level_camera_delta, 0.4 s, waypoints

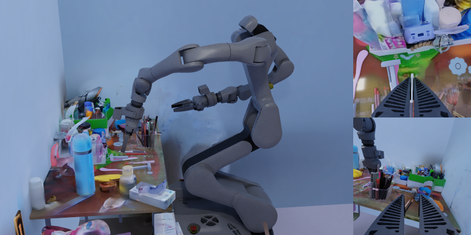R -9 697 2064, -96 17 -22, -25 -18 95, 36. L -262 805 1748, -29 96 -1, -1 0 100, 5. Camera 838, 0 34 94, 100 0 0

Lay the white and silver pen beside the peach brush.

R500500500500500500499 L498474501501500500495
